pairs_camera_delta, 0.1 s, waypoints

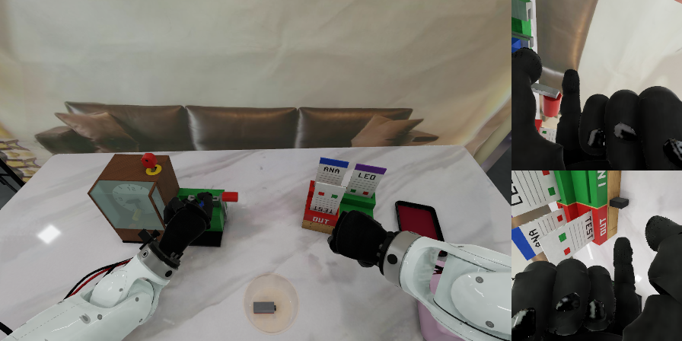R 203 163 514, 19 62 77, 53 59 -60, 21, tips -3 -143 182, 5 -169 176, -8 -135 90, 7 -131 85, 13 -128 73. L -149 80 603, -9 -24 97, 53 -83 -16, 30, tips -27 138 182, -23 174 173, -19 137 89, -7 134 78, 6 123 69. Camera 617, -1 -71 -70

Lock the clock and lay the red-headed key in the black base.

R: position x=+0 y=+0 z=+0 rotation rx=+0.0 ry=-0.4 rz=+0.3 grip=+3 thumb thumb_x=+1 thumb_y=+0 thumb_z=+0 index index_x=+0 index_y=+1 index_z=+0 | L: position x=-1 y=-15 z=-38 rotation rx=-1.7 ry=-0.5 rz=+8.7 grip=+3 thumb thumb_x=+1 thumb_y=+1 thumb_z=+0 index index_x=+0 index_y=-1 index_z=+0 ring ring_x=+0 ring_y=+0 ring_z=+0
